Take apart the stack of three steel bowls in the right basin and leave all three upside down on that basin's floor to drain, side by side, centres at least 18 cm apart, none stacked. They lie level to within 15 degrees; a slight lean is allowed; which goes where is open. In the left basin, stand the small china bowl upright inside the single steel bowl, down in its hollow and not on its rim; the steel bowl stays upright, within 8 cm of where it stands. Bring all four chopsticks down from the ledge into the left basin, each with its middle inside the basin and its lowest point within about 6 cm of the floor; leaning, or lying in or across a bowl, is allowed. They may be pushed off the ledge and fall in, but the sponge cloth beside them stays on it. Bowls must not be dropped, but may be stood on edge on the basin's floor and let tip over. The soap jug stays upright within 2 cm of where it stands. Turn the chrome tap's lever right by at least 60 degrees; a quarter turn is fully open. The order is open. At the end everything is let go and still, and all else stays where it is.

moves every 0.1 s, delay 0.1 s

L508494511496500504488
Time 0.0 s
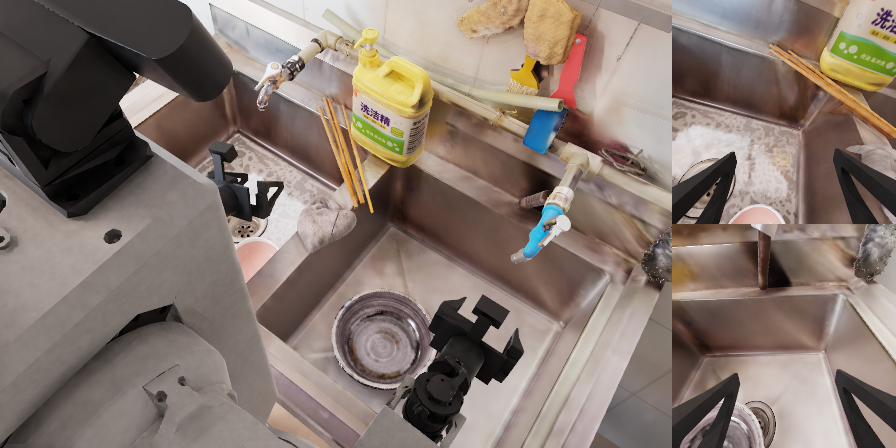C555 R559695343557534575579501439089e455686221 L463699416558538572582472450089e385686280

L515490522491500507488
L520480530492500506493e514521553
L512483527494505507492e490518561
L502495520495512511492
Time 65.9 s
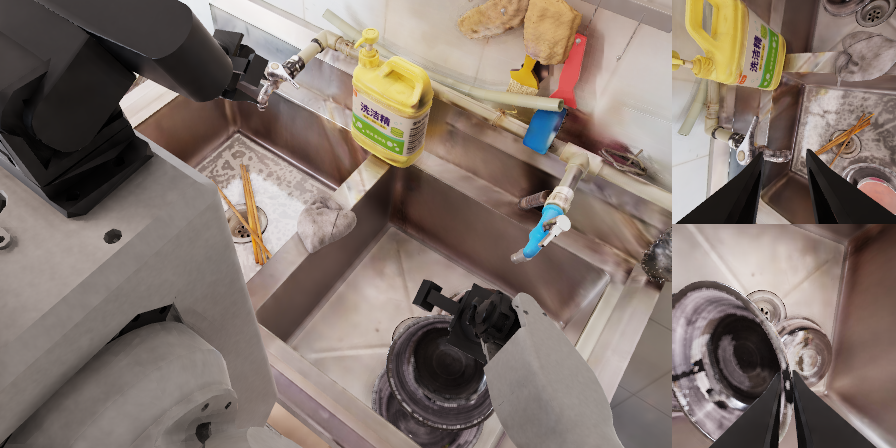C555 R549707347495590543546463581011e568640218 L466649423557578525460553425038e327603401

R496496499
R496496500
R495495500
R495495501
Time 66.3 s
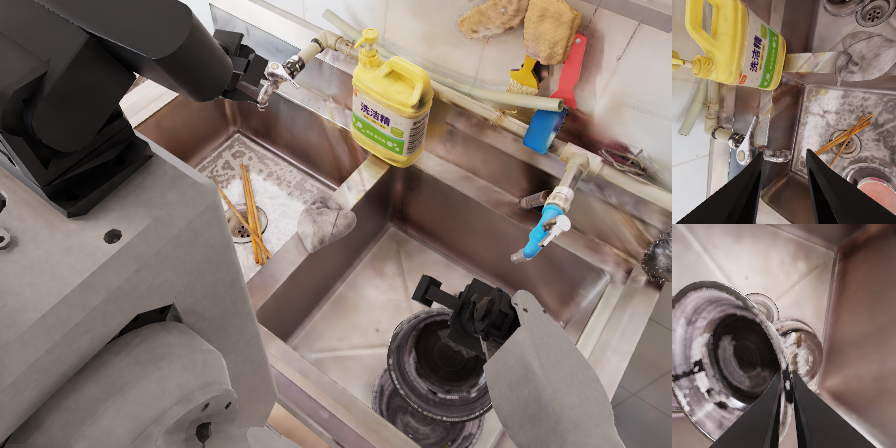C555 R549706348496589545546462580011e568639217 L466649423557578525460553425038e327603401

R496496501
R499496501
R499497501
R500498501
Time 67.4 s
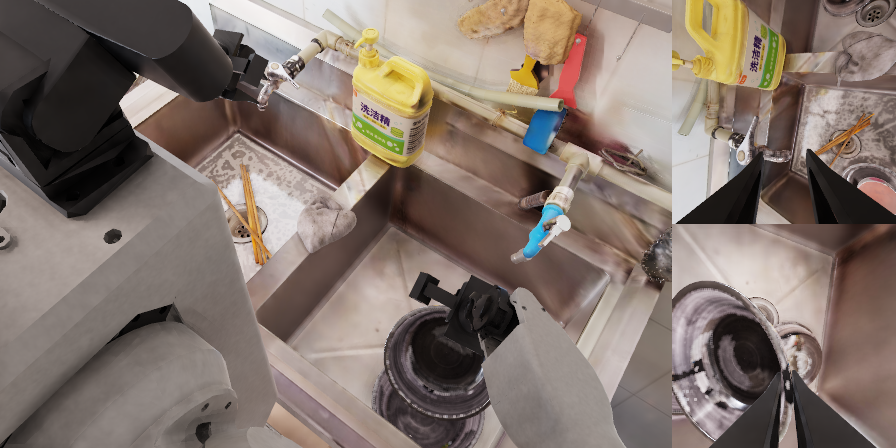C555 R548704350496588547545460580011e568640218 L466649423557578525460553425038e327603401

R487494526508499499491
R491497526508499498491
R493497532510499497491
R493497538512499497491
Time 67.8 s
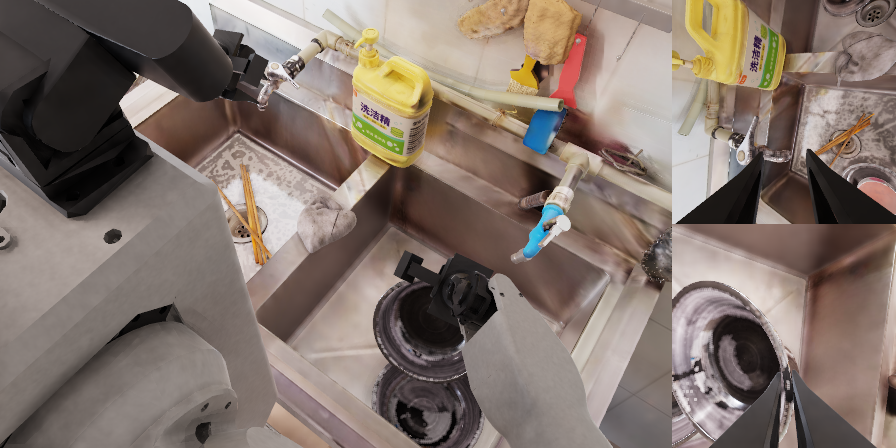C555 R544701362498581559543448574011e566647224 L466649423557578525460553425038e327603401

R490498527508499499491
R494503526508499499491
R501508531509499497491
R506512536510500496491
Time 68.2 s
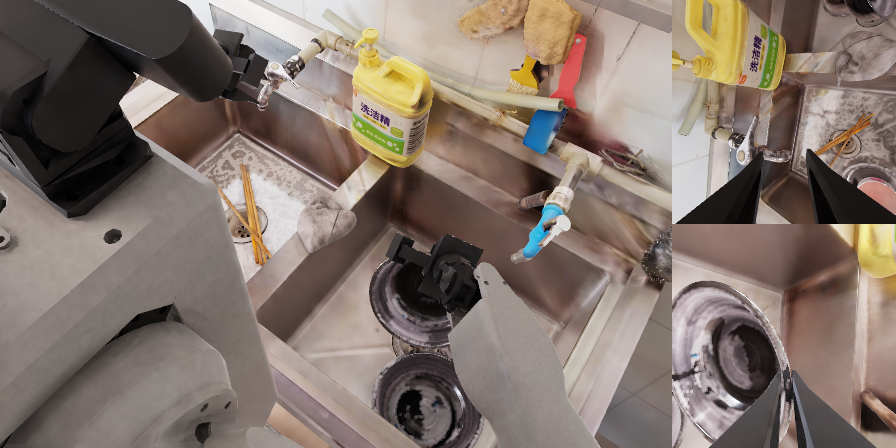C555 R542701374500572569540437566011e563654230 L466649423557578525460553425038e327603401

R500507526508499498491
R494505527509499497491
R494507532511500495491
R498510535511501495491
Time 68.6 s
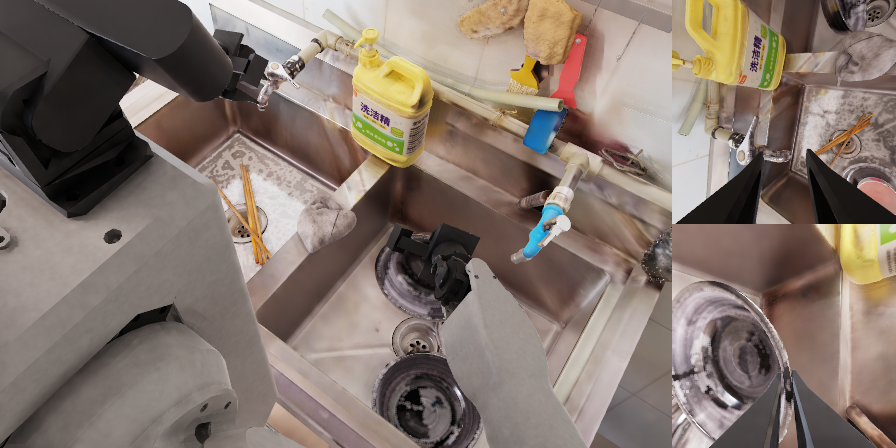C555 R544703386504563578537427557011e559660236 L466649423557578525460553425038e327603401

R488507533511500496491
R483504528511500496491e479522516
R484503522509500496491e480520513
R486505517507501498491
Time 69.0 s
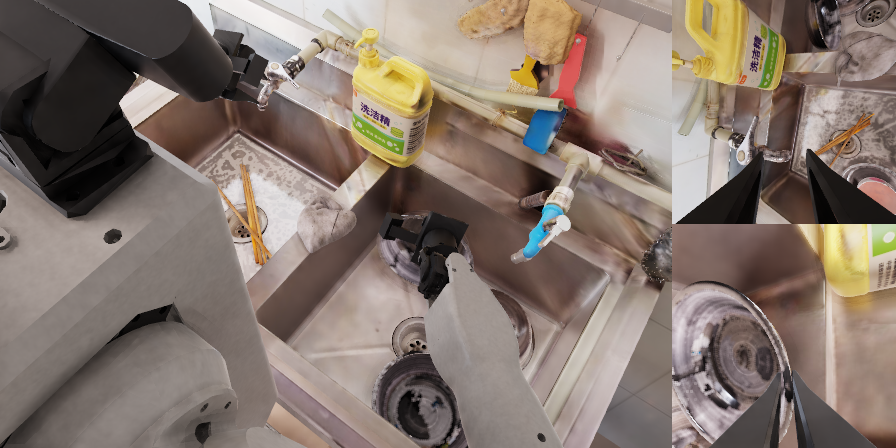C555 R543705398510550586532416545011e553667243 L466649423557578525460553425038e327603401

R490505509504500499491
R495506505503500499504
R497507503
R497510501
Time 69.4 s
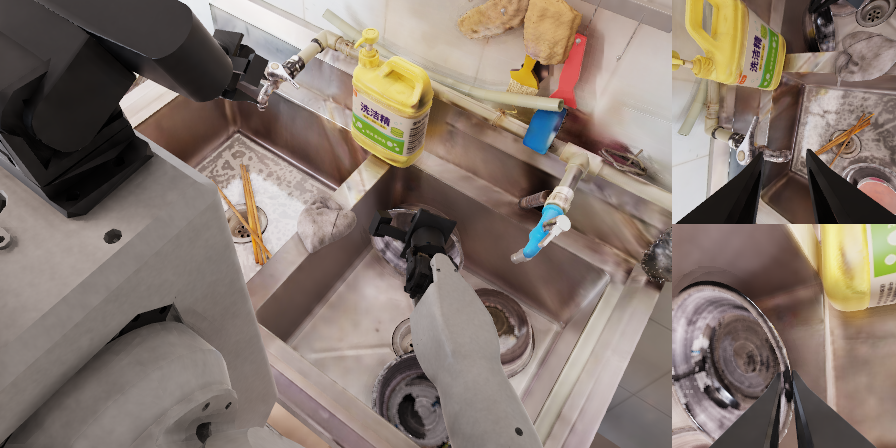C555 R540707401511545589531414540011e549671246 L466649423557578525460553425038e327603401

R495510501501499499490
R495508501
R496509501501499500504
R495510500
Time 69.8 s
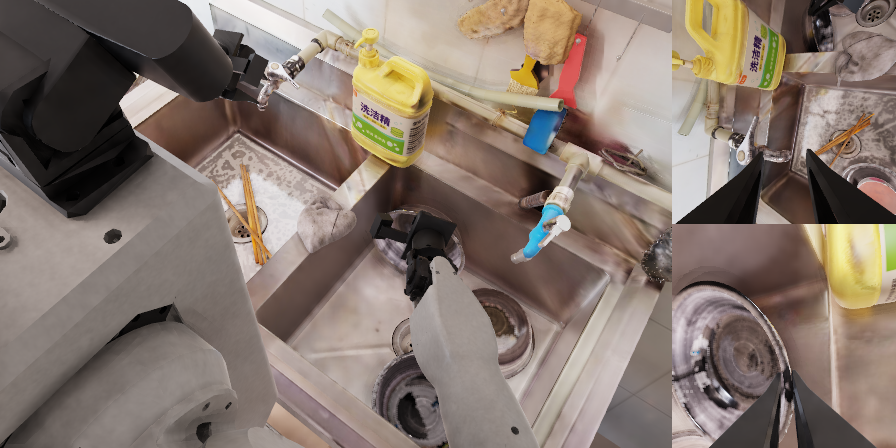C555 R540709402512543589530413538011e548672246 L466649423557578525460553425038e327603401

R495509499499500500490
R496509498
R496508498499500500504
R495508497
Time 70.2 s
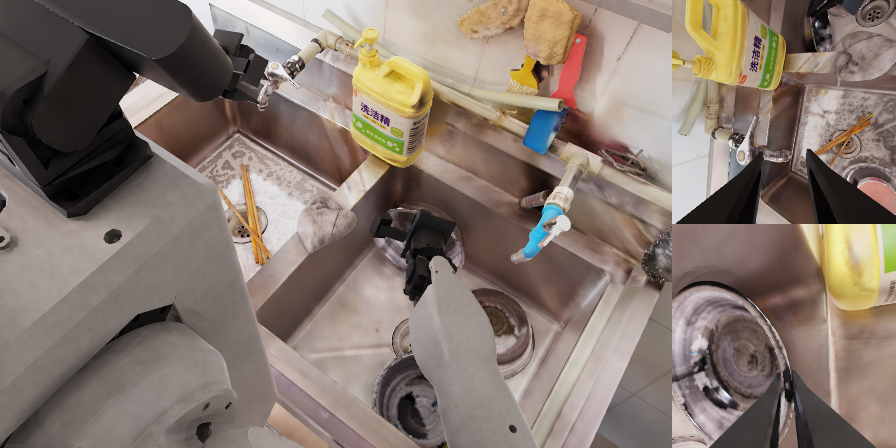C555 R540709403512542590530412537011e548673247 L466649423557578525460553425038e327603401

R496508497499499500490
R496509497
R497508497498500500504
R497507497
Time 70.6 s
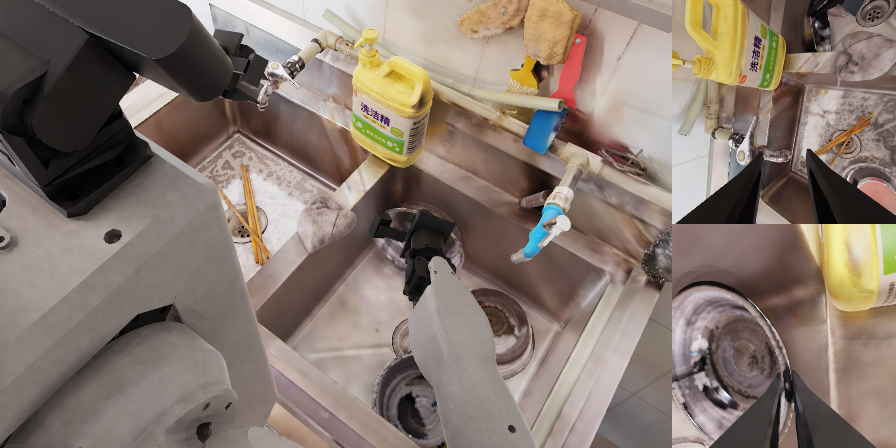C555 R540709403512541590529412536011e548673247 L466649423557578525460553425038e327603401

R497507497
R498507497499499501490
R499506497
R499506497498500501504
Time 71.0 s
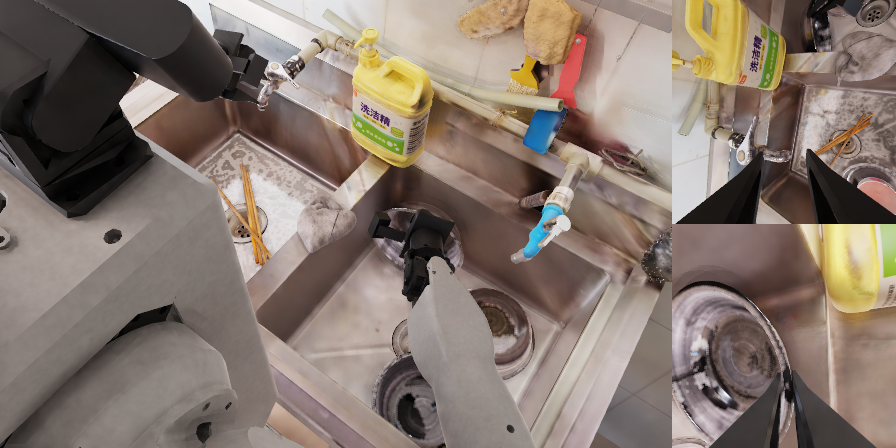C555 R540709403512541591529411536011e547673247 L466649423557578525460553425038e327603401

R499506498
R499505498498500501490
R499505498
R499506498498500501504
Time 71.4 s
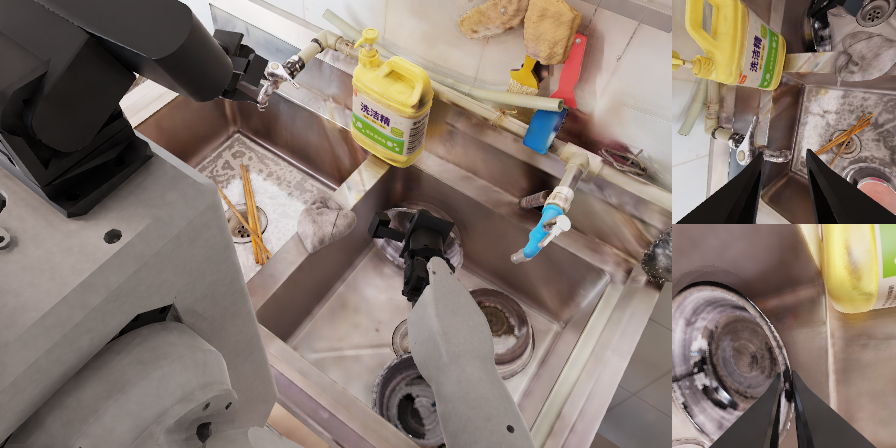C555 R540709403512541591529411536011e547673247 L466649423557578525460553425038e327603401

R499505498
R499505498498500501490
R499505498
R499506497498500501504
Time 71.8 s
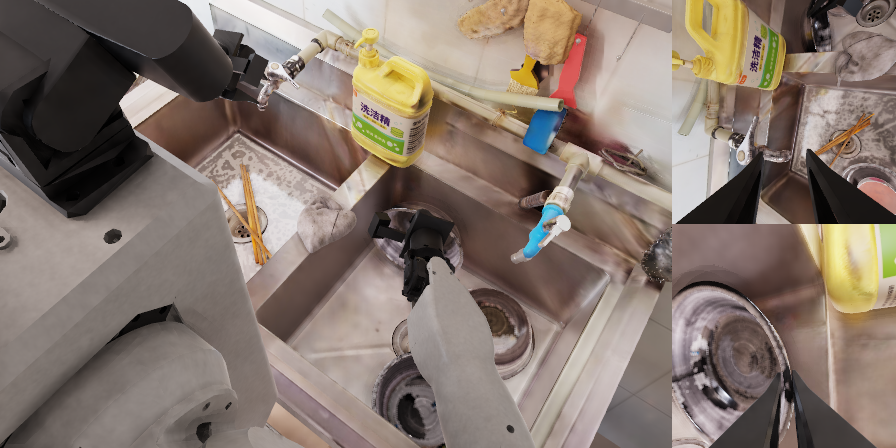C555 R540709403512541591529411536011e547673247 L466649423557578525460553425038e327603401

R499506497498500501514
R499505498
R499505498499500500496
R500501500500500500489
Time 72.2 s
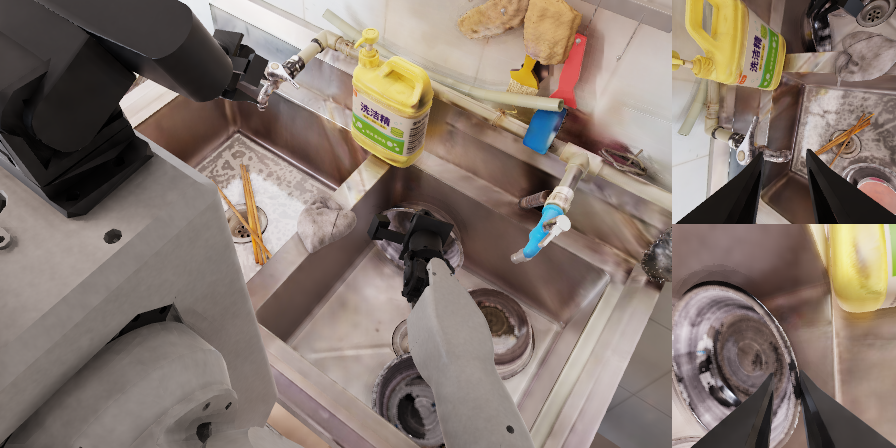C555 R540710403512542590529412537021e547673247 L466649423557578525460553425038e327603401

R500502499499500500494
R499505498
R500504498
R500504498
